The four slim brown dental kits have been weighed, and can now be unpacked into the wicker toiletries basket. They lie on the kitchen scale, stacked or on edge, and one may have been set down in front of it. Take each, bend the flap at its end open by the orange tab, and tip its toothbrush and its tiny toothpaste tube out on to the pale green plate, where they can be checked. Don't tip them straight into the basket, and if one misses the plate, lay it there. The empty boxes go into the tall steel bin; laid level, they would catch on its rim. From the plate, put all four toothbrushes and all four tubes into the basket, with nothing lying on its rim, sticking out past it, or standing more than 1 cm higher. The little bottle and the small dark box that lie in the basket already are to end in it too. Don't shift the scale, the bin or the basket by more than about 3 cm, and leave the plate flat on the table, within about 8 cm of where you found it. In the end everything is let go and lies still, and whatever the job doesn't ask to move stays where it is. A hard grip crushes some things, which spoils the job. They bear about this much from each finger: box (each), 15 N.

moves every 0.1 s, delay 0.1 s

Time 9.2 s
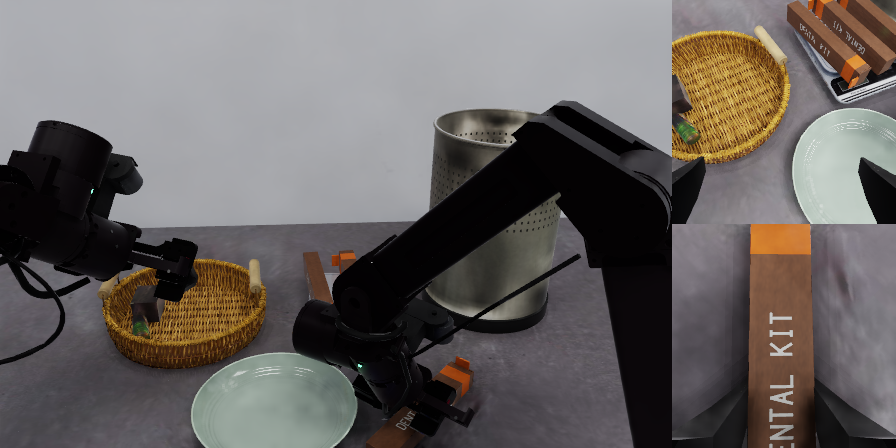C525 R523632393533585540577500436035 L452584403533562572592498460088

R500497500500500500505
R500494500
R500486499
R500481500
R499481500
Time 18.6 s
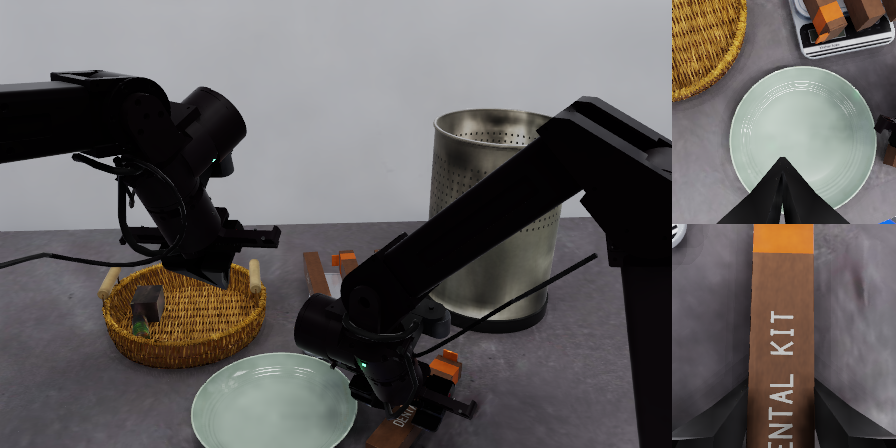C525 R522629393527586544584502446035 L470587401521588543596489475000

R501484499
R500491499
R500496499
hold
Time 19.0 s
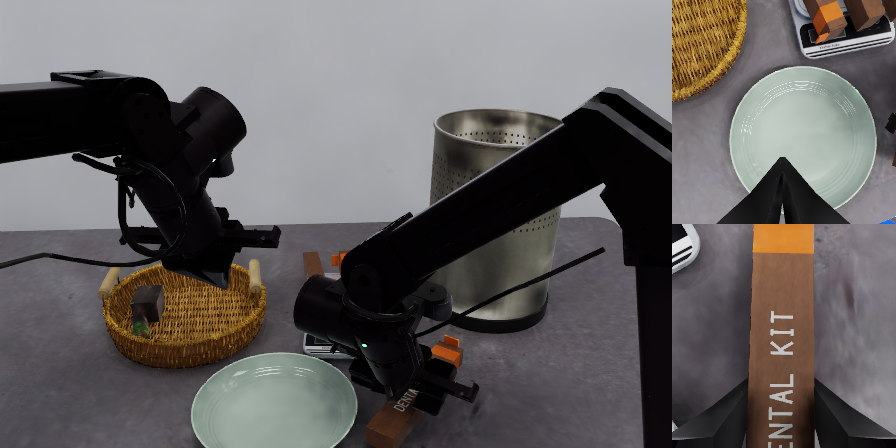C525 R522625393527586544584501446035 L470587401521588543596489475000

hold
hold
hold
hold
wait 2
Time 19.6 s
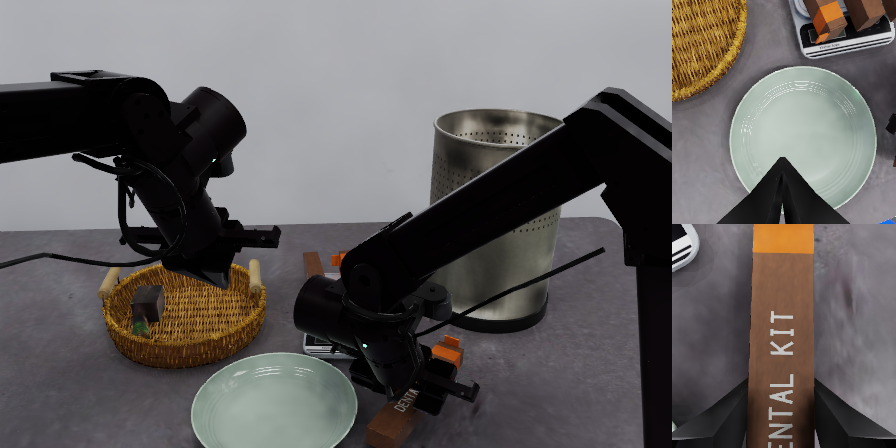C525 R522625393527586544584501446035 L470587401521588543596489475000

R498493500500498502500 L501500500498499500500
R497487500501497503500 L500500500497499501500
R487481494501493507500 L501500499493498501500
R478478488501489510500 L502500498490497501500
R480483489500491508500 L502501498492497501500
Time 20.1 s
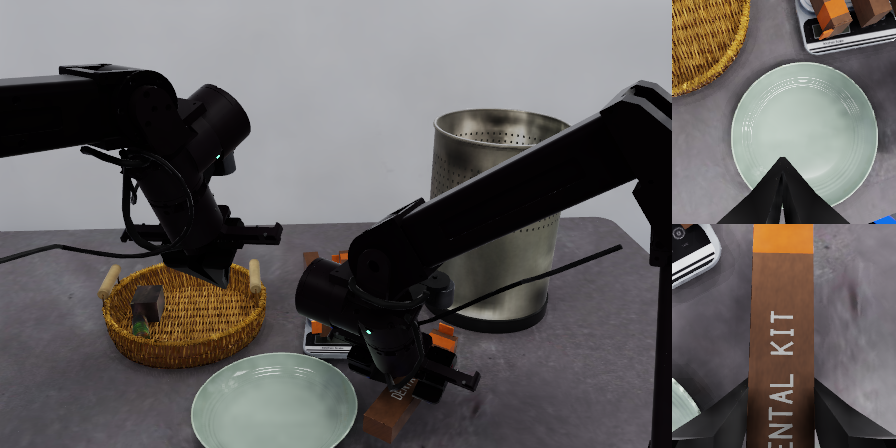C525 R519619392519586547587508451035 L470588401519590539597489478000

R477490488500491508500 L503502496491497501500
R471493485500490509500 L505502496489496501500
R468492484501490511500 L506502495488496501500
R467495483501490511500 L507504493487495502500
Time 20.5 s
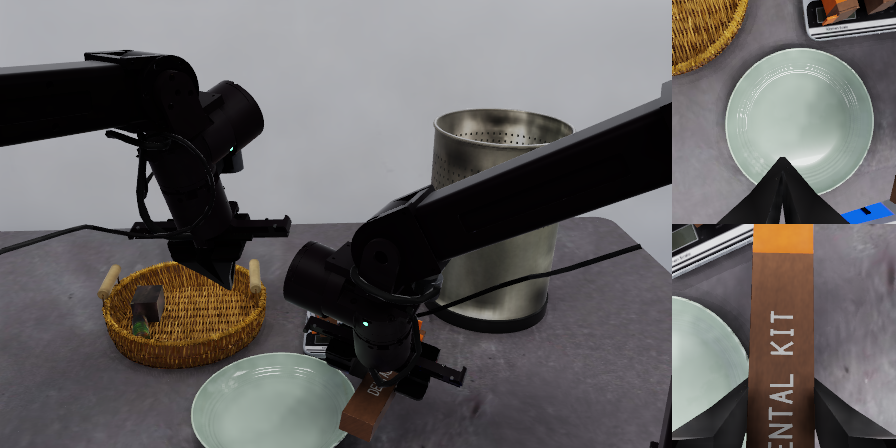C525 R511613386504586550591518462035 L471588401516594529598489484000

R465496482501489511500 L509504493487495502500
R466497482501490511500 L510505492488496502500
R466498483501490511500 L513507490488496502500
R466498482501489512500 L517509489487495502500
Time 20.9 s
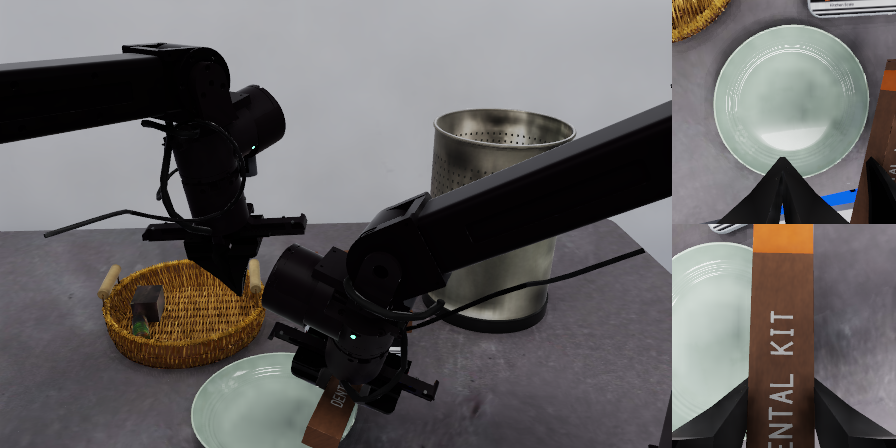C525 R499611379486585551592530475035 L474590400512598516599489492000

R467499482501489511500 L517510490487495502500
R470498485501491510500 L514511490489496502500
R475498488501493509500 L511510491492497501500
R480500489501494507500 L509509493493498501500
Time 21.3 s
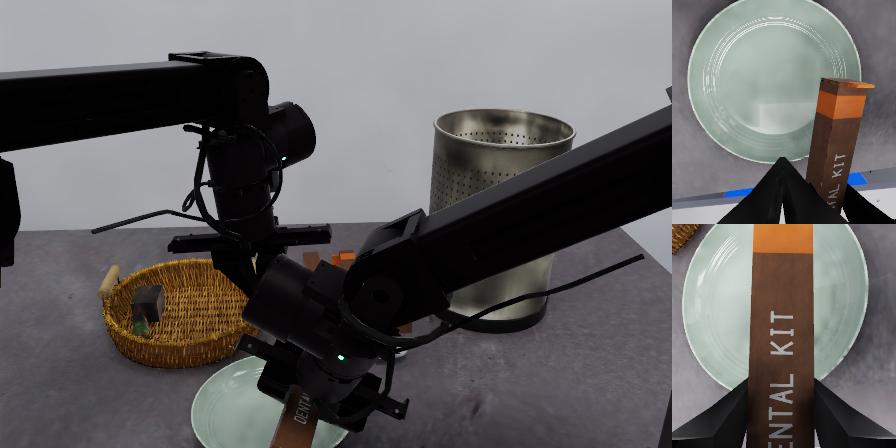C525 R490610373470581550590541486035 L480594397509600503600491498000

R483500491500495506500 L508508495494498501500
R486500493500495505500 L506507495495499501500
R488500494500496504500 L505505495496499501500
R492501496500497503500 L503503496
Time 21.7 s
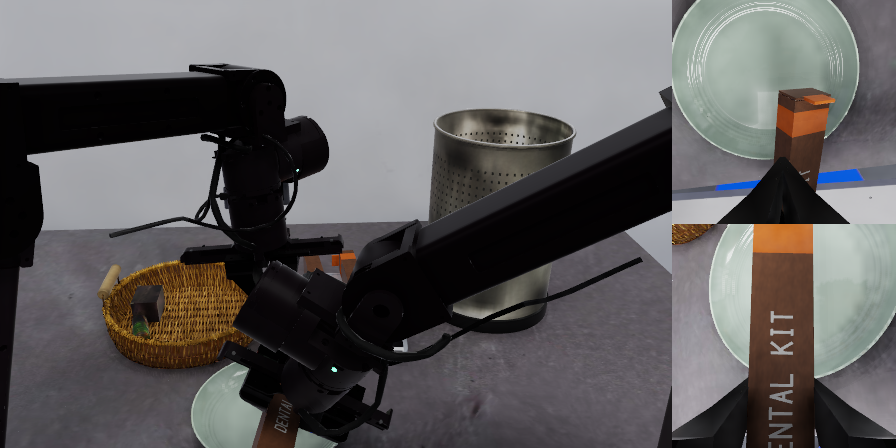C525 R485609370463579549588547491035 L483597396509600498600491501000

R492501496500497503500 L502504496
R491500496500497503500 L502505496497500500500
R490500494500497503500 L502507496496499501500
R490500494499496503500 L503508497496499501500
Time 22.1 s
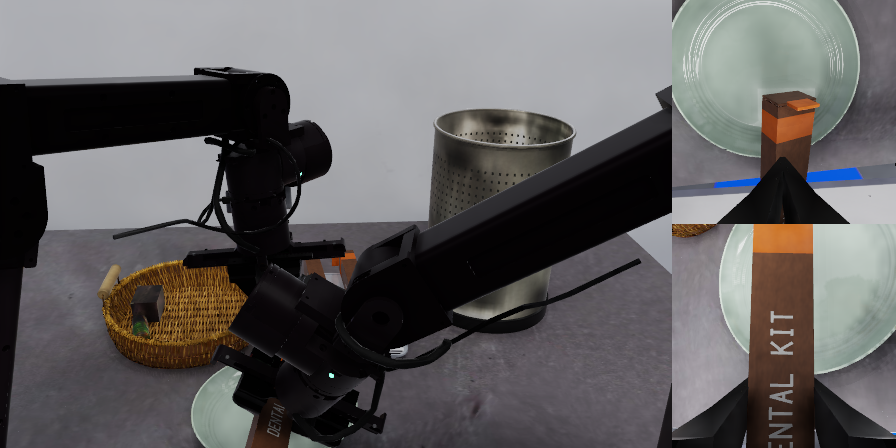C525 R483609368460578549587548494035 L483598396508600497600492502000

R492500496499497503500 L502506497497499501500
R494500498500498503500 L501503497
R496500499 L501502498
R497501499 L501502498
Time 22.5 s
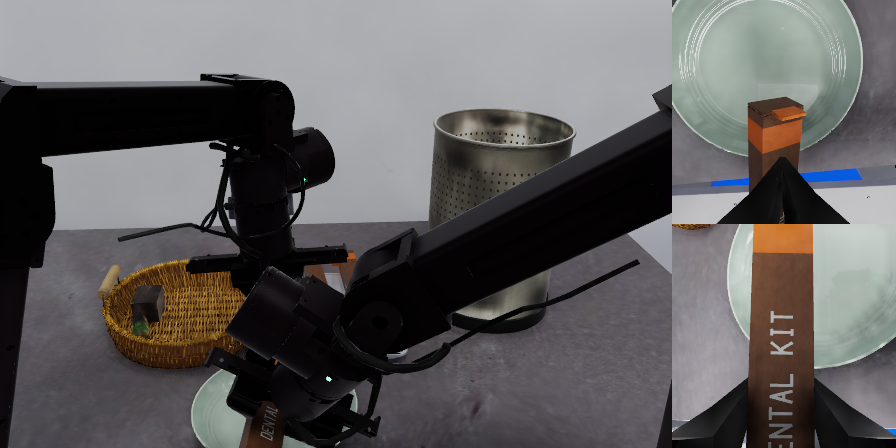C525 R482609367458577548586550495035 L484600396508600495600492503000

R497500499 L501501498
R497500499 L501501498
R498500499 L500501498
hold
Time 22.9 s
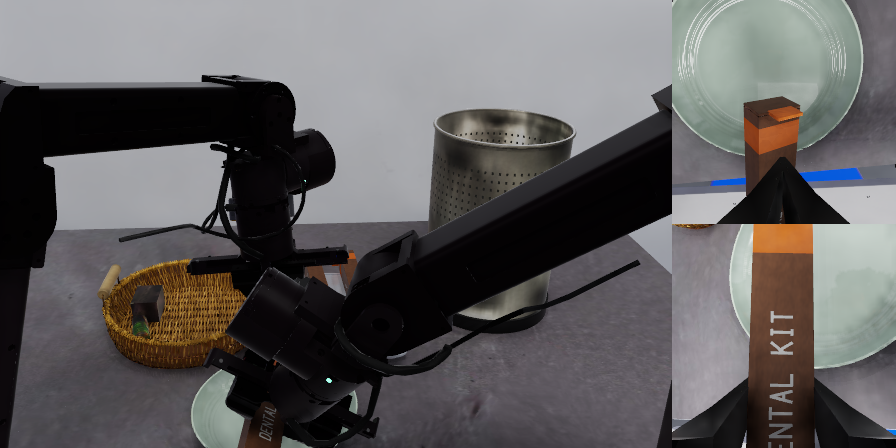C525 R481609367457577548586551496035 L484600395508600494600492503000

hold
hold
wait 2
L501506499
L501513498
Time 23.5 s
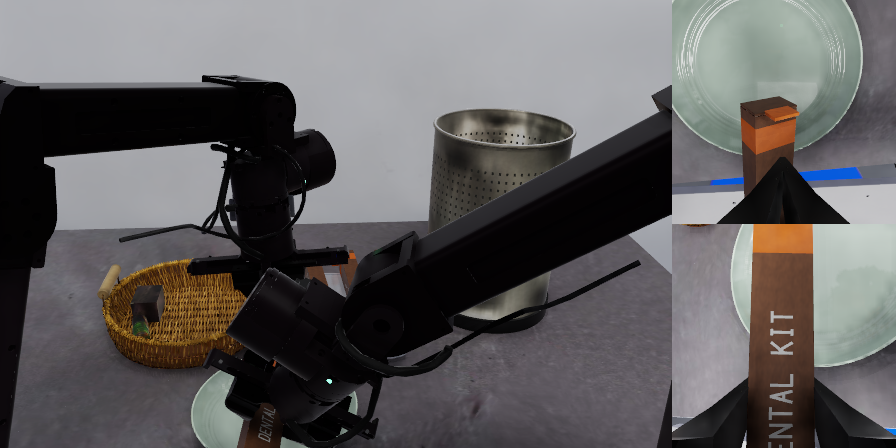C525 R481609367456577547586551496035 L484601395508600494600493503000

L502519499
L503520500
L502516500
L500512501
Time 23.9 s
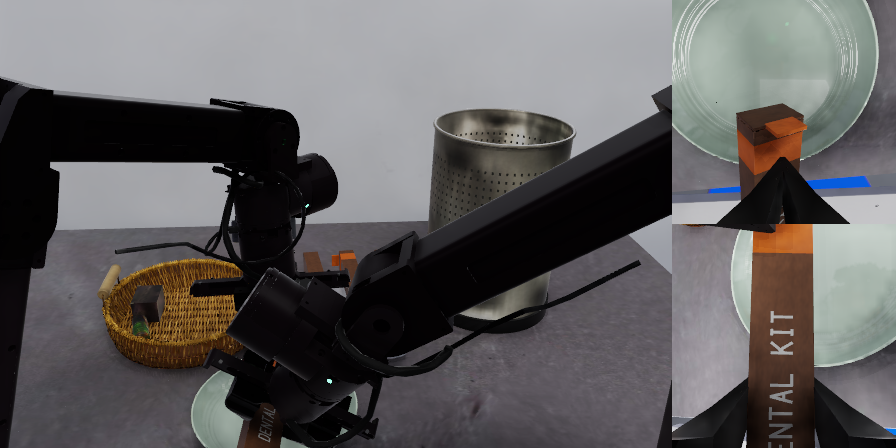C525 R481609367456577547586551496035 L484608394507600493600494503000

L500506506
L501502510
L501501514
L501501515
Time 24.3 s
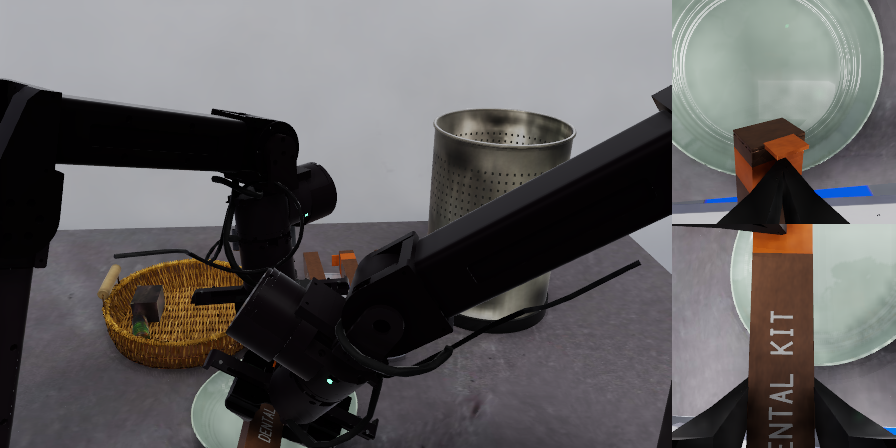C525 R481610367456577547586551496035 L484610396507599493600493504000

L499502516
L499503517
L497506517
L496509517
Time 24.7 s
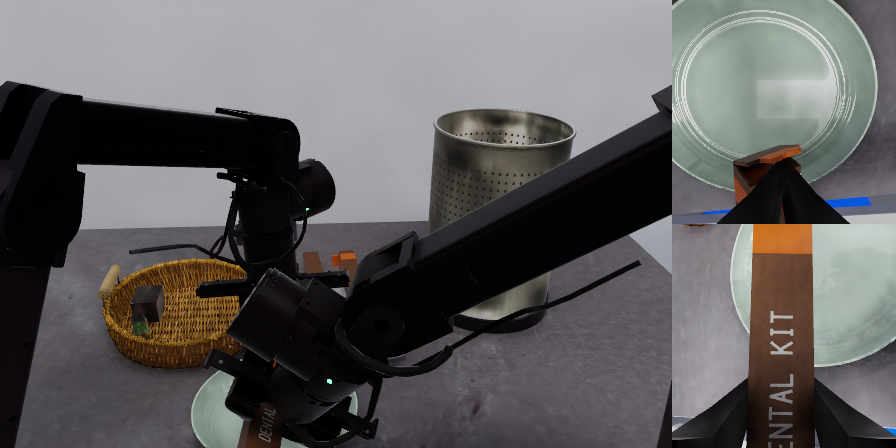C525 R481609367456577547586551496035 L484611401508599492600493504000

L494511514
L493513512
L492515508
L491516505
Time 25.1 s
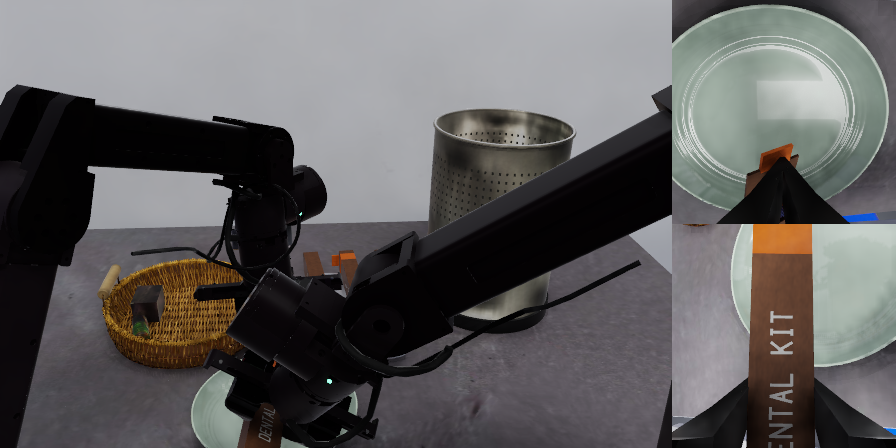C525 R481609367456577547586551496035 L482615405508599493600492504000

L492514501
L492512499
L494501502
L495491506
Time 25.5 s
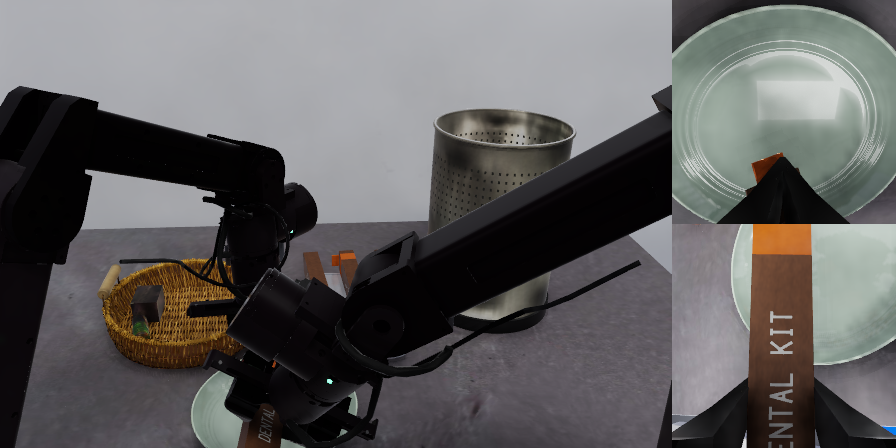C525 R481610367456577547586551496035 L480620404508599493600492504000

L487477510
L478469512
L472464510
L472463507
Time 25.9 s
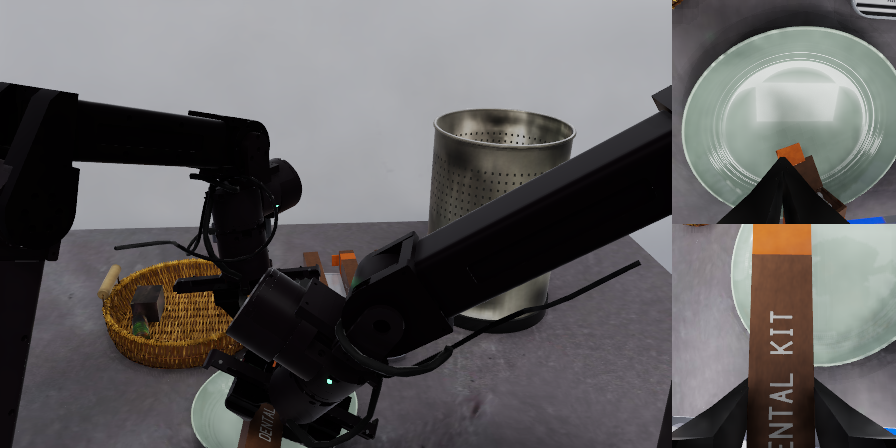C525 R481609367456577547586551496035 L475611408509599494600491504000

L480471502
L487480500
L494491499
L496496500
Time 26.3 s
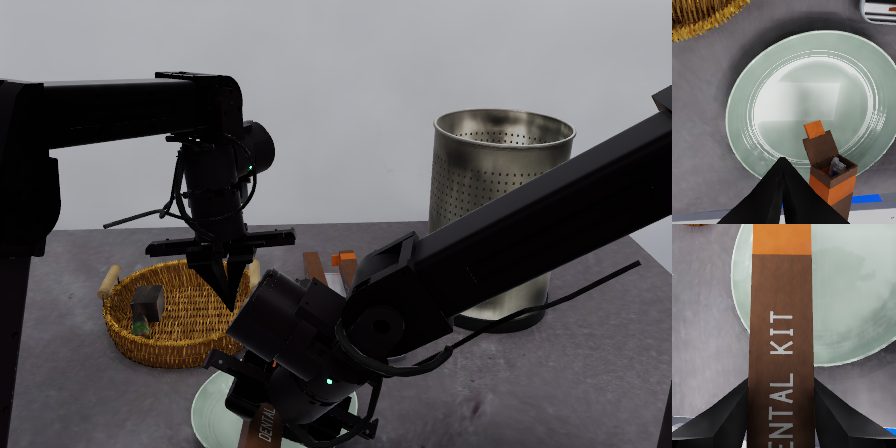C525 R481609367456577547586551496035 L469602409509599493600492504000

L497499501
L498499502
L498499502
L498499501
hold
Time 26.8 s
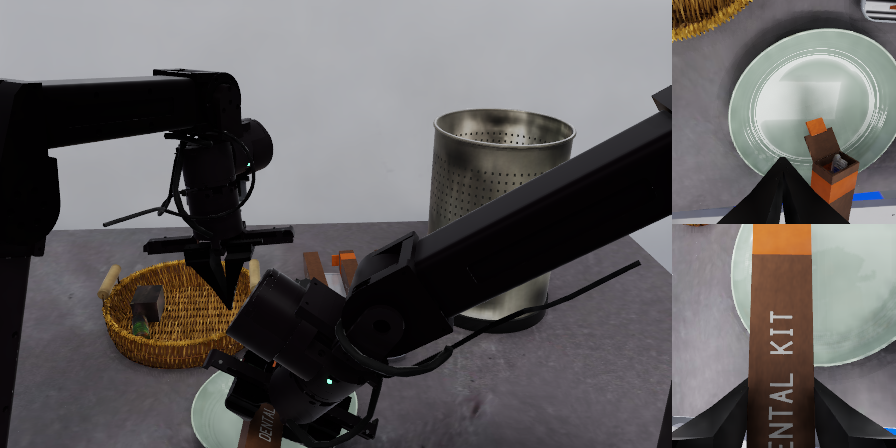C525 R481609367456577547586551496035 L468601409508599493600492503000

hold
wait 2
R500500501498500500500
R500500502496500500500
R499501504490500500500
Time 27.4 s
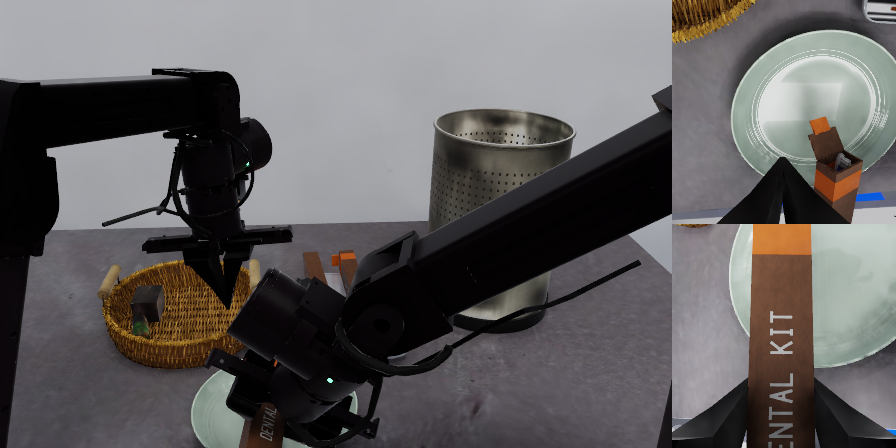C525 R481610367457577547586551495035 L468601409508599494600492503000

R498501505486499501500
R499502507482499501500
R499501507480499501500
R499499507480499501500
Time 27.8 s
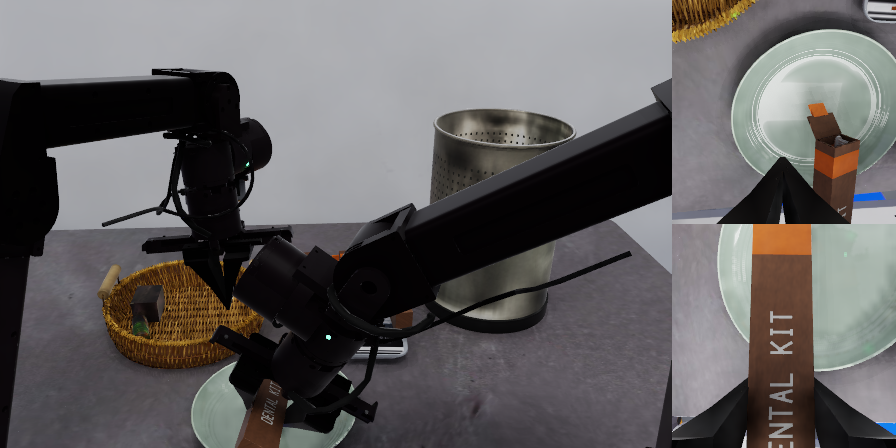C525 R481609371457584533586550485035 L468601409508599494600492503000

R500497506480498501500
R500493505479498501500
R500491505479498501500
R500490503481498501500
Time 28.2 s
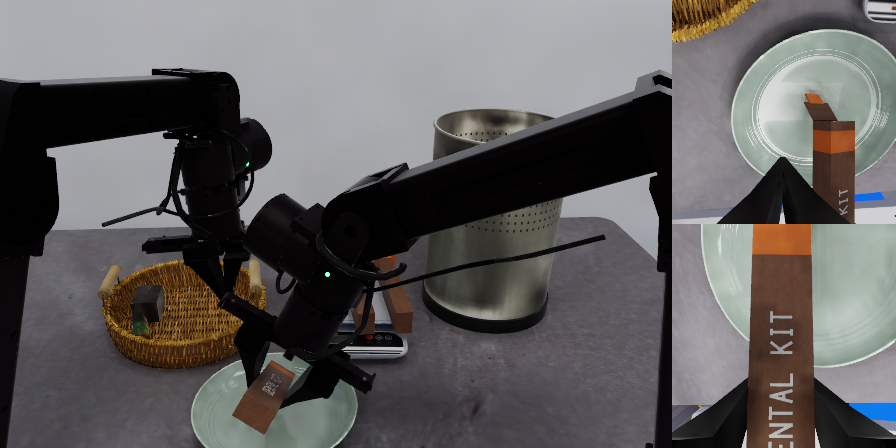C525 R481606377457589512585545472035 L468601409508599494600492503000

R500490502482498501500
R500492500486498501500
R500495499490498501500
R500498497495498501500
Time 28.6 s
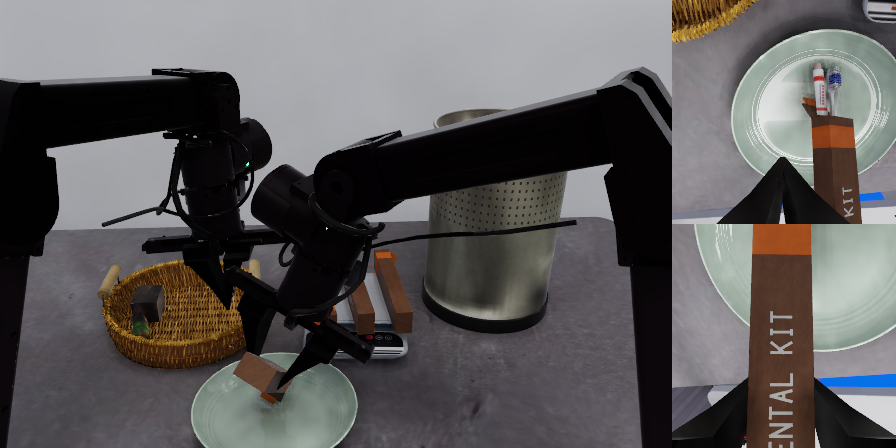C525 R481602380456590495585540465035 L468601409508599494600492503000

R499500497497499501500
R499500497
R499500497
R499499491
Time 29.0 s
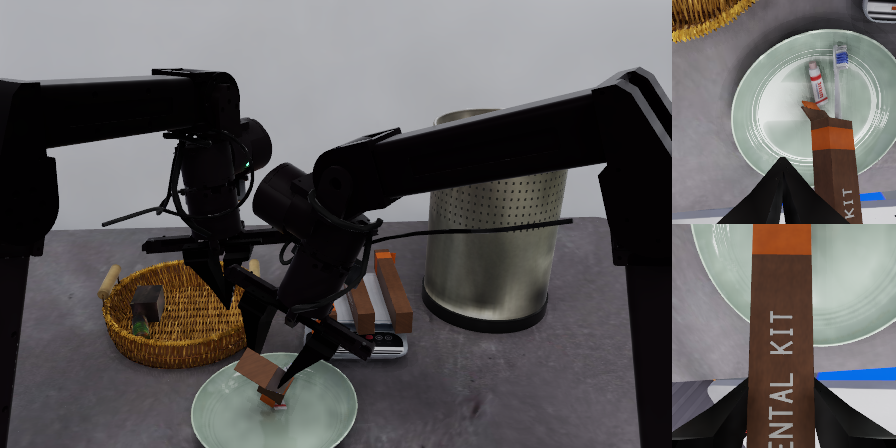C525 R481602379456589493585539464035 L468601409508599494600492503000

R499498485
R498496476
R497494471
R497494470
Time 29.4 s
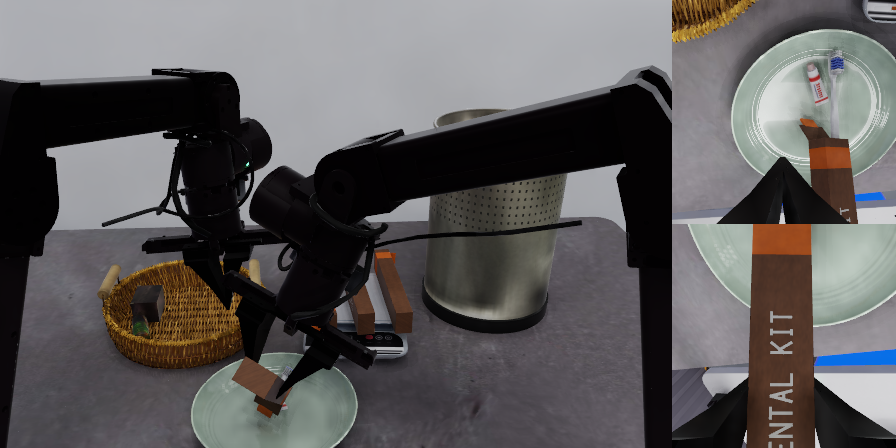C525 R481601373456589491585539465035 L468601409508599494600492503000

R498495472
R498496475
R498496476
R499494478
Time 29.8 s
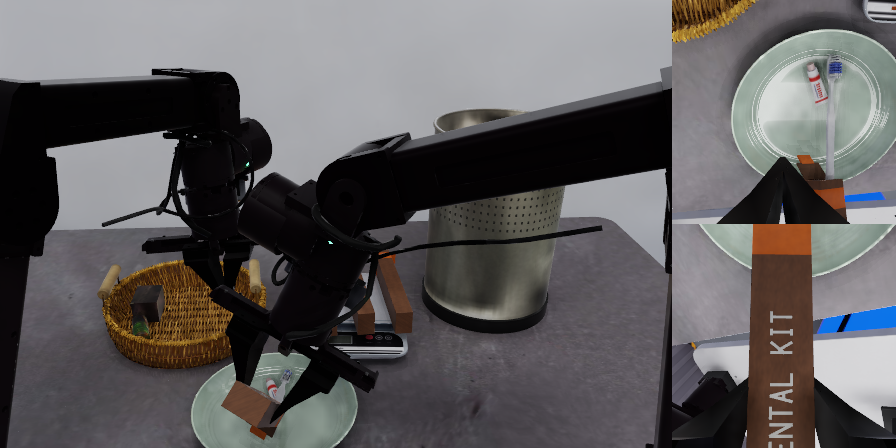C525 R481598362456589491585539465035 L468601409508599494600492503000

R499491478
R499486476
R500482472
R502476477500503501500
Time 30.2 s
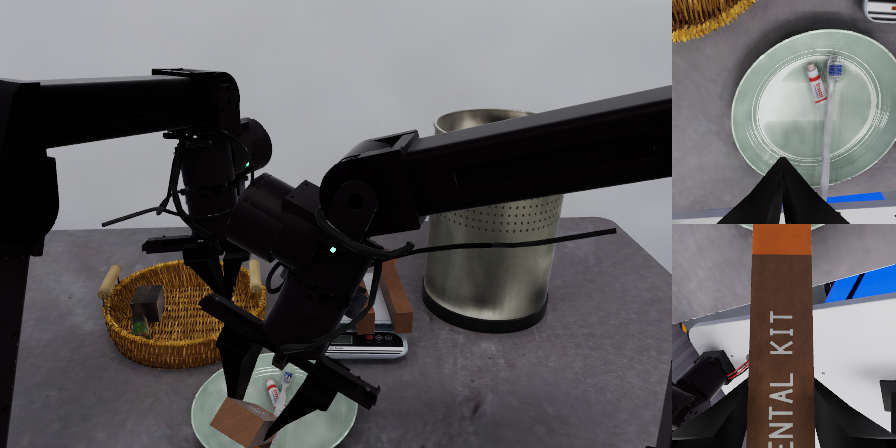C525 R480594352455589491585539465035 L468601409508599494600492503000

R504474484501505504500
R510472499501508506500
R515470510500509508500
R517475515499508508500
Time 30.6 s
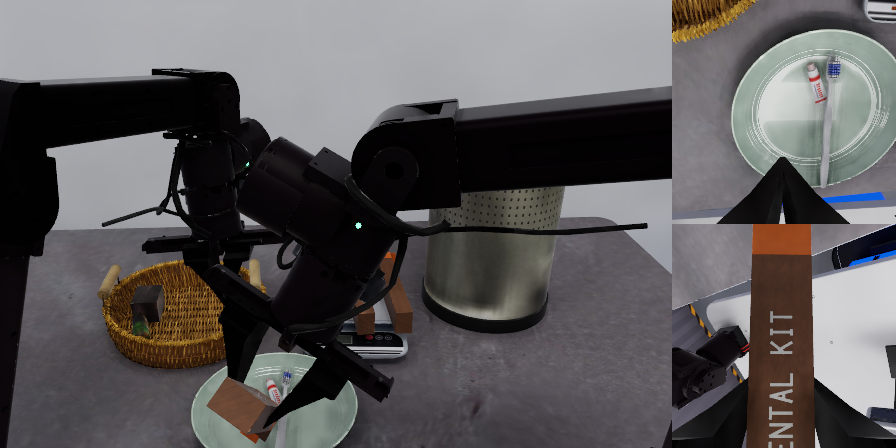C525 R483583348449586494580545461035 L468601409508599494600492503000

R518478517499507508500
R518478518498507508500
R518475520498507509500
R511485511499504506500
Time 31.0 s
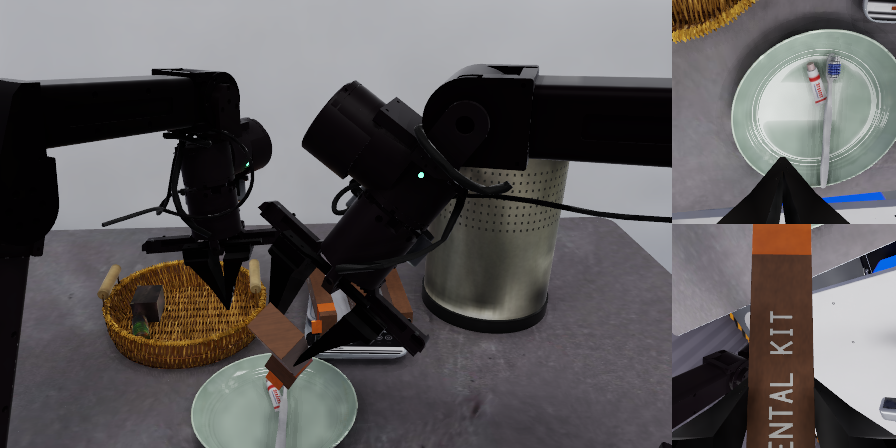C525 R489573356439579500569554452035 L468601409508599494600492503000

R512486511499503506500
R515482517498504507500
R519477522498506509500
R512484513500504507500
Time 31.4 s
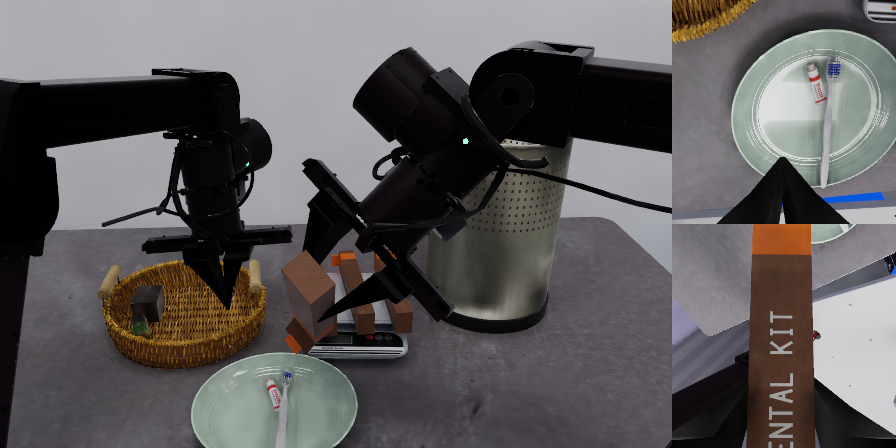C525 R495567363432574503561558446035 L468601409508599494600492503000

R511483511499502507500
R514480518498504509500
R518476523499505510500
R511482513500503507500
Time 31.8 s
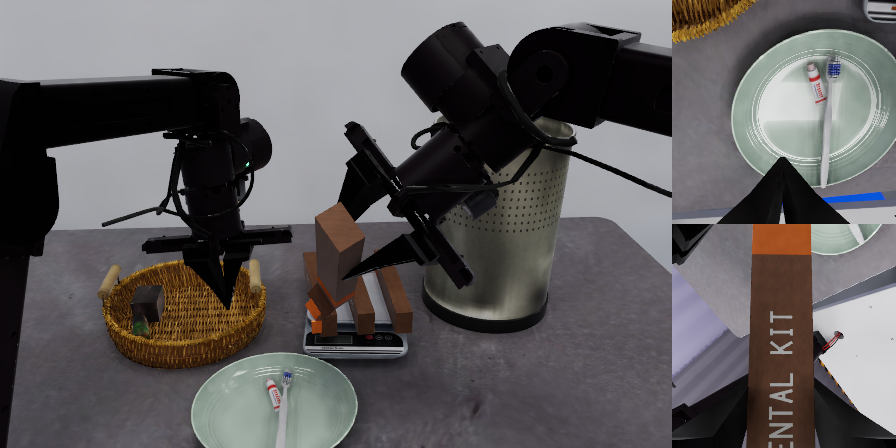C525 R501560371426567507551562440035 L468601409508599494600492503000

R510483512499502508500 L502502497502500500526
R515480518498503509500 L504505494503500500526
R519476523498505511500 L506505494505500501518
R511483513499502507500 L506503497504500500500
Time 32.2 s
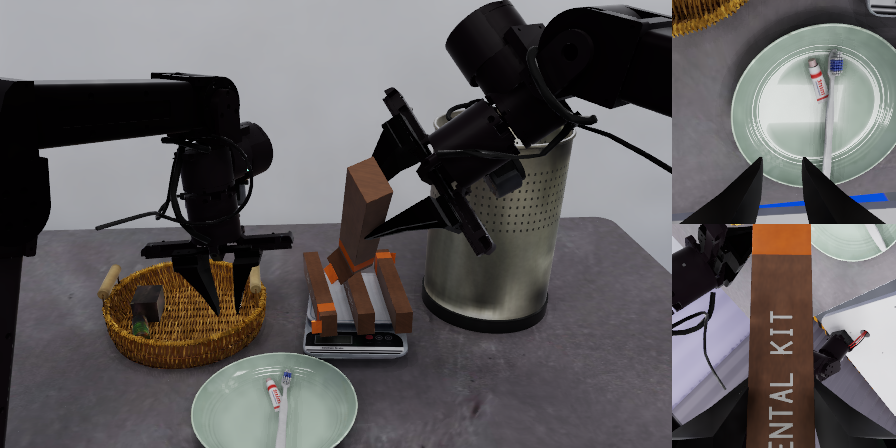C525 R507554378421560511540565435035 L468602407507600495600493502024

R510484512499502507500 L509507491507499501500
R515481518498503509500 L513513484510498502500
R518478523498504511500 L517514480512499503500
R511485514499502507500 L512509490509498501500
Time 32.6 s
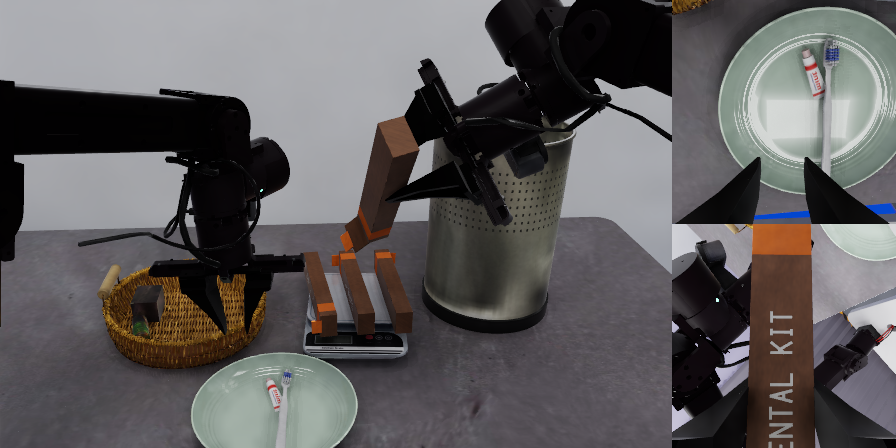C525 R513548386416553515529566431035 L472606401504600504600496501025

R508487509499501506500 L510507492509498501500
R509487510499501506500 L511507489510498502500
R510487512499502507500 L513507486510499502500
R507489509499501506500 L511505490508498501500
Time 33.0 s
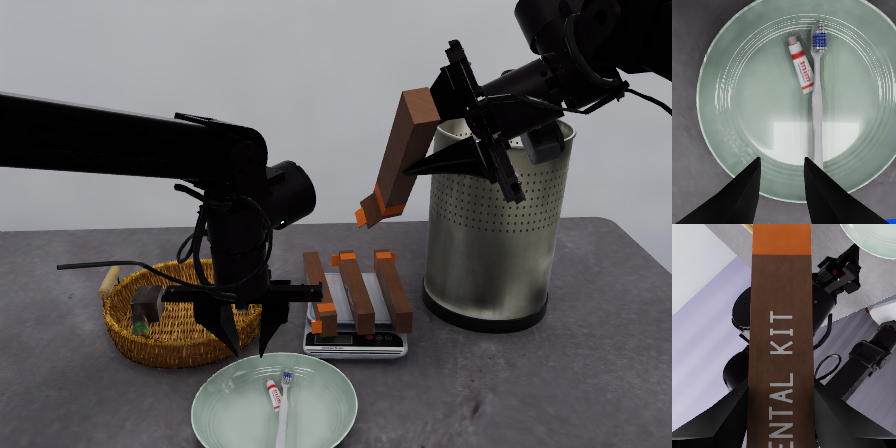C525 R518544392414547518521566427035 L476609396501599515600499500025

R506490507500500505500 L507504494507497501500
R503492504500500504500 L505502497505498500500
R502493502500500503500 L504501498504498500500
R503492503500500503500 L504501498504499500500
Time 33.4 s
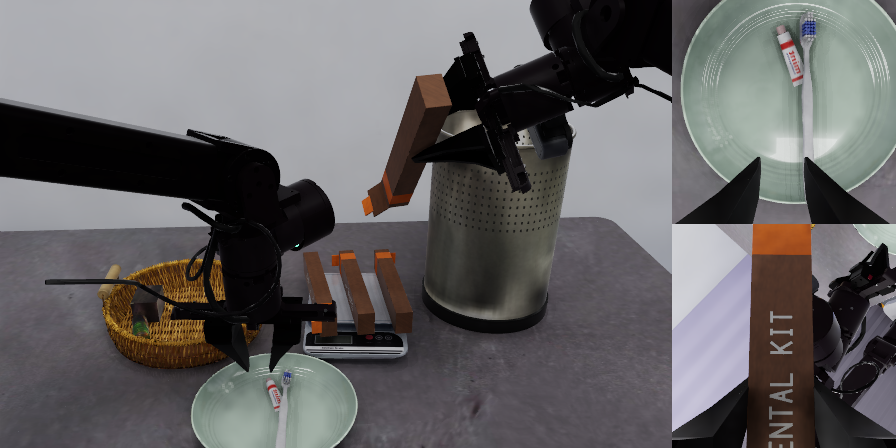C525 R520542395412544519517565426035 L479610393499598521600500501025

R503492504500500503500 L504501497504499501500
R503493504500500503500 L504501497504499501500
R503493503500500504500 L504501497504499500500
R502494502501499503500 L503501498503499500500
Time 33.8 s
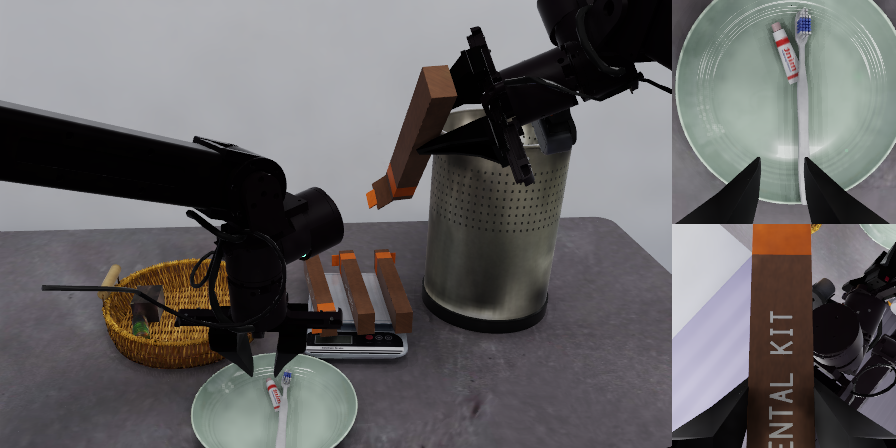C525 R522541398412542520514565425035 L480611391498597525600502501025

R500495500
R499496499
R499496498
R499496498
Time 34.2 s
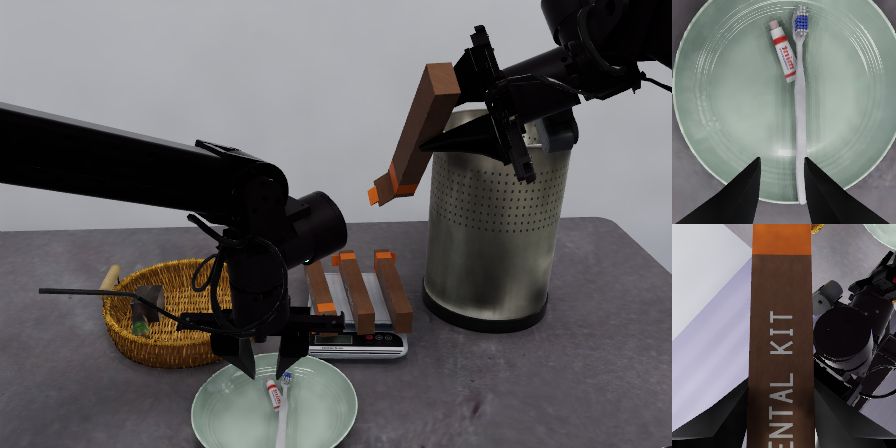C525 R522540398411541520513565425035 L480611391498596526600502502025

R499497499
R500498500
hold
hold
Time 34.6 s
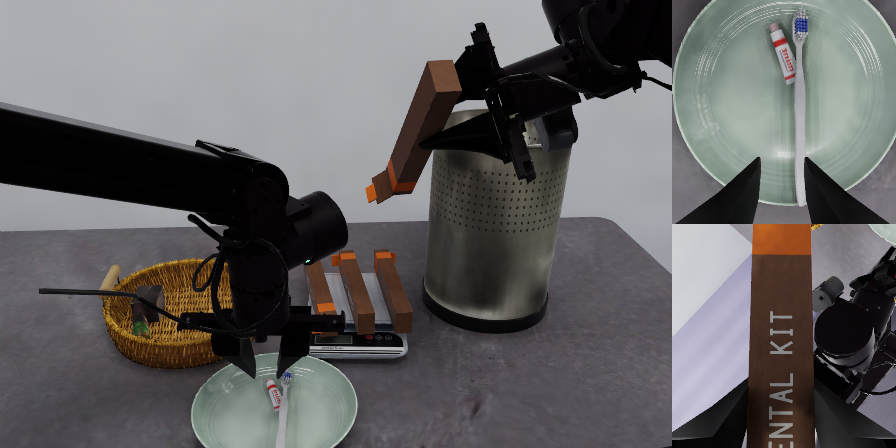C525 R522539398411540520513565425035 L481611391498596527600502502025

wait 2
R502498502499501501500 L501505501
R504496504499502502500 L503510503
R508494508498503504500 L506523506
R511491512497504505500 L508532509500499500500
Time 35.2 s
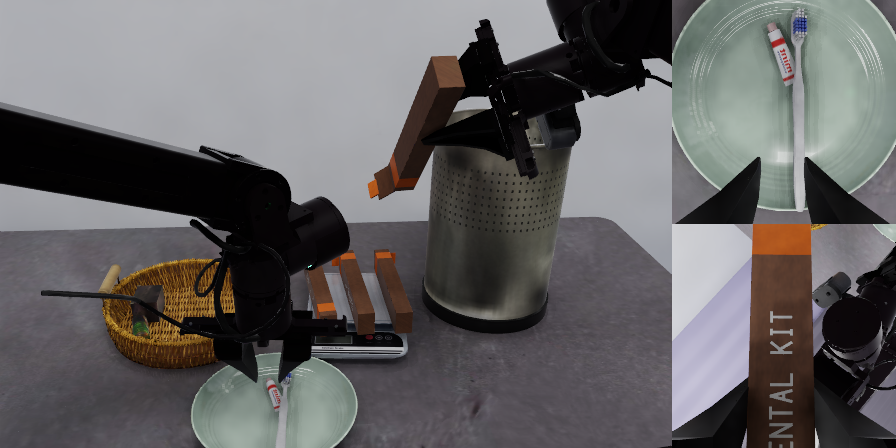C525 R524538399410539521511566425035 L481614391498596527600502502025

R509493510497503504500 L507525508
R513491513496504505500 L506523507
R519487518495506508500 L505527507500499499500
R523485523494508510500 L502526506
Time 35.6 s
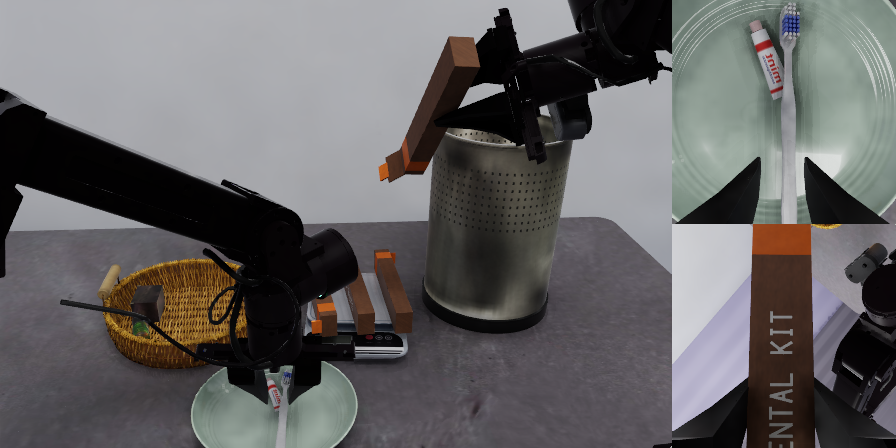C525 R529535405409534525503564423035 L483624394497596527600502503025

R523485525494507510500 L501518504
R515489516496504507500 L502508503
R515492516495504507500 L501507502
R519490521494506508500 L500507501
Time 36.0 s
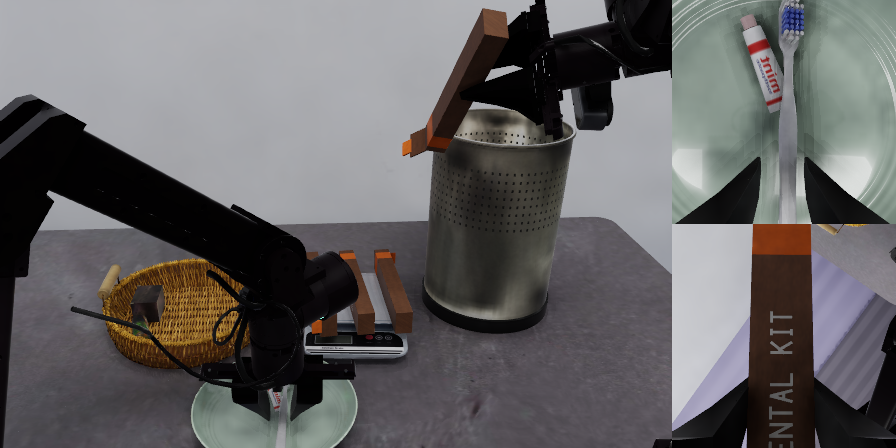C525 R537530413409526531489559420035 L484630395497596527600502504025

R515492517496504506500 L500505500
R515494519495504507500 L500504500
R519493523493505509500 L500504500
R515494518495504507500 L500504500
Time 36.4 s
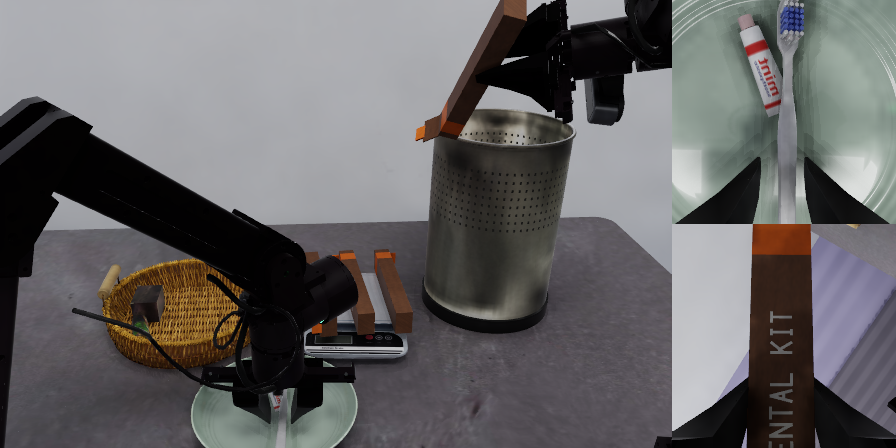C525 R543528421409520536479553418035 L484632395497596527600502504025

R515496519495504507500 L500503500500500500486
R519495523494505508500 L500502500500500500486
R515497520495504506500 L500502500499500500492
R515498521494505506500 L500501500499500500494
